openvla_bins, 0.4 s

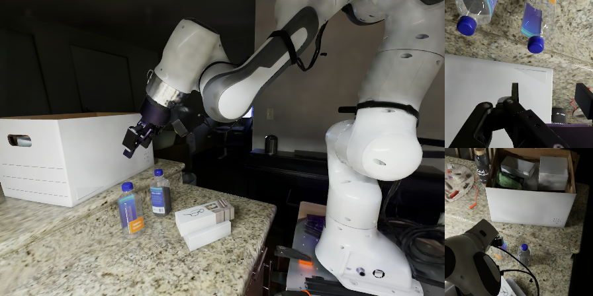R -234 4 491, -58 70 42, -22 37 -90, 65. Camera 407, -2 -97 -24

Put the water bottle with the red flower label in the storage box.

110 147 147 111 114 136 187
